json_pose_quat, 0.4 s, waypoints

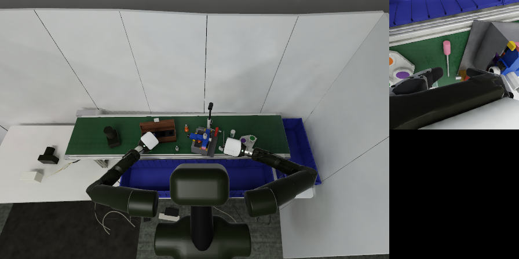R 383 -158 120, 49 17 -85, 8 97 24, 35, tips -6 120 172, -8 174 178, -15 118 112, -34 121 109, -54 124 107. L 430 311 61, 27 24 -93, 67 -74 0, 17, tips 5 133 165, 7 171 169, 20 125 109, 38 127 108, 58 129 106. Camera -161 9 1270, 51 2 -86, -1 -100 -2
{"right": {"position": [0.383, -0.158, 0.120], "rotation": [0.249, 0.070, 0.960, 0.106], "gripper": 0.035, "thumb": [-0.006, 0.120, 0.172], "index": [-0.008, 0.174, 0.178], "middle": [-0.015, 0.118, 0.112], "ring": [-0.034, 0.121, 0.109], "little": [-0.054, 0.124, 0.107]}, "left": {"position": [0.430, 0.311, 0.061], "rotation": [0.066, -0.917, -0.351, -0.174], "gripper": 0.017, "thumb": [0.005, 0.133, 0.165], "index": [0.007, 0.171, 0.169], "middle": [0.020, 0.125, 0.109], "ring": [0.038, 0.127, 0.108], "little": [0.058, 0.129, 0.106]}}

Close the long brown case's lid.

{"right": {"position": [0.383, -0.158, 0.119], "rotation": [0.252, 0.069, 0.959, 0.107], "gripper": 0.040, "index": [-0.008, 0.172, 0.177]}, "left": {"position": [0.468, 0.303, 0.130], "rotation": [0.020, -0.882, -0.445, -0.156], "gripper": 0.035, "thumb": [0.005, 0.129, 0.167], "index": [0.008, 0.176, 0.171]}}
